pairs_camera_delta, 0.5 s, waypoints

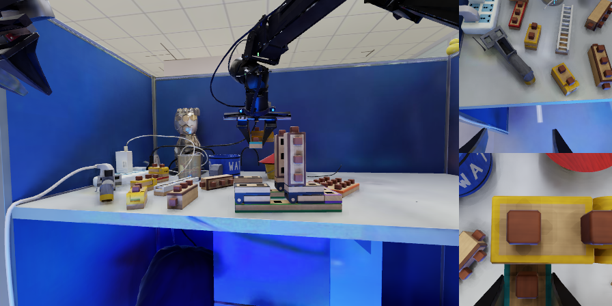R 74 -30 582, 6 84 54, 99 2 -14, 31. L -297 -98 315, 18 61 77, 97 0 -23, 45. Camera 124, -1 -100 -4

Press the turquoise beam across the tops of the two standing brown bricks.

R: position x=+26 y=-78 z=-100 rotation rx=+0.0 ry=-5.2 rz=-0.9 grip=-13 | L: position x=+0 y=+0 z=+0 rotation rx=+0.0 ry=-0.1 rz=+0.1 grip=+1
